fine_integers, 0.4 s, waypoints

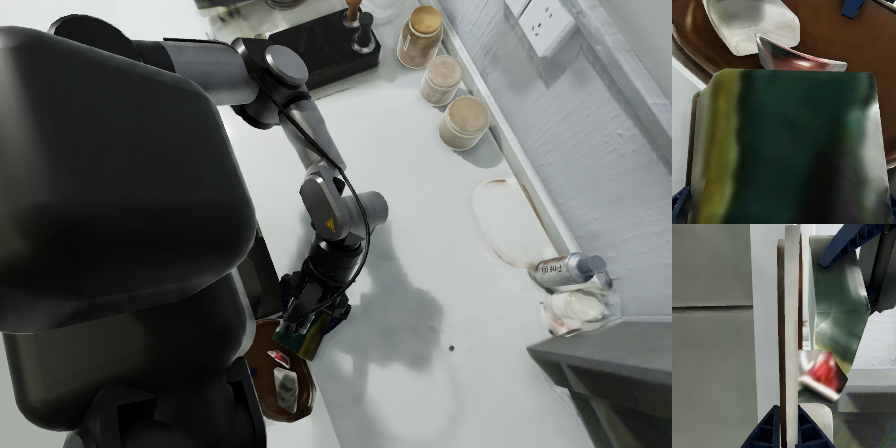R -28 -193 -2, 98 18 -5, 5 0 100, 6. L 114 -137 29, -53 -47 -71, -67 74 1, 84. Camera 174 -158 825, 9 23 -97, 93 -37 0
-2822,-19309,-217,11618,13782,13178,580,11388,-13719,2895,8542,-22231,3474,8425

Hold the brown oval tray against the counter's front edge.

-2823,-19401,-312,11549,13679,13171,0,12012,-13276,4669,8531,-22257,3493,4307
